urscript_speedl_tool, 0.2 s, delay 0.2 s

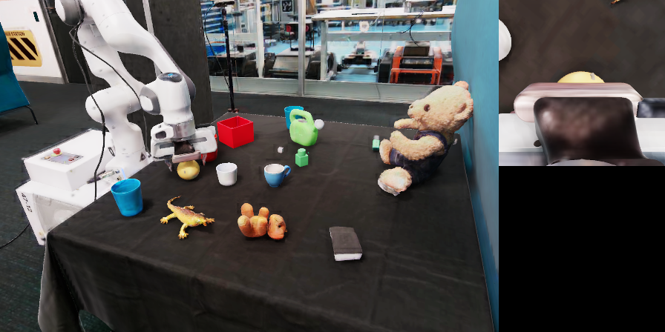R -231 492 978, 1 100 -1, -97 1 -24, 80. Camera 542, -3 46 89, 100 7 0

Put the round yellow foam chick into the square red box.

speedl(in_tool([0.000, 0.000, -0.002, 0.02, 0.00, 0.00]), a=5)
rq_move(18)
